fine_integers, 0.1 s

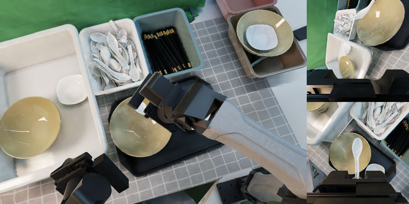R 260 -85 180, 24 23 -95, 68 -73 0, 11. L 200 200 217, 66 -1 -75, -71 -33 -62, 50. Camera 154 -12 766, 30 -7 -95, -26 -97 -1
26006,-8464,18006,-27730,-10915,-4633,1115,19998,20046,21665,-21339,15153,-8184,5023

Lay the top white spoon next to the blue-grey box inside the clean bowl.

24525,-8708,17803,-27622,-11392,-4224,0,20509,21013,23005,-21574,14295,-8559,4982
